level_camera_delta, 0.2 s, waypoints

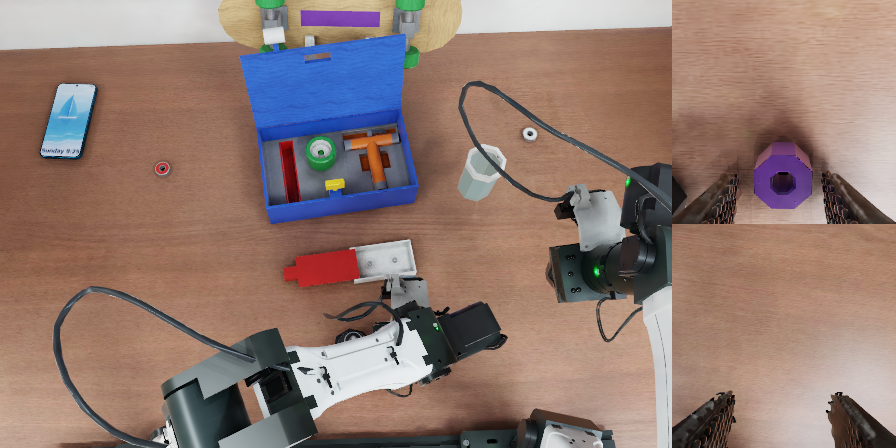R 300 708 211, -3 96 26, 99 0 13, 45. L 91 873 149, -2 97 25, 100 1 3, 42. Camera 891, -1 93 37, 100 1 0

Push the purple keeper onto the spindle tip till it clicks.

R500500500500499499501 L500500504500500499499
